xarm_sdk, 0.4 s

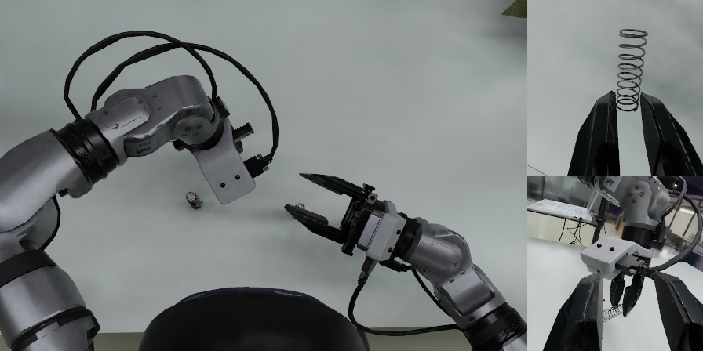R 210 -36 191, 37 92 14, 86 -39 31, 35. L 291 55 86, 0 -23 -97, -44 87 -21, 17. Camera 99 7 718, 24 0 -97, 0 -100 0
right.set_servo_cartesian([209.9, -36.2, 191.3, 66.4, -70.1, -179.5])
right.set_gripper_position(373)
left.set_servo_cartesian([290.6, 54.6, 85.8, -167.8, -5.8, -154.7])
left.set_gripper_position(177)

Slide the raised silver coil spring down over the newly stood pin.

right.set_servo_cartesian([222.7, -21.4, 173.3, 68.1, -70.6, -181.3])
right.set_gripper_position(385)
left.set_servo_cartesian([288.6, 49.8, 102.5, -161.1, -8.7, -150.1])
left.set_gripper_position(0)
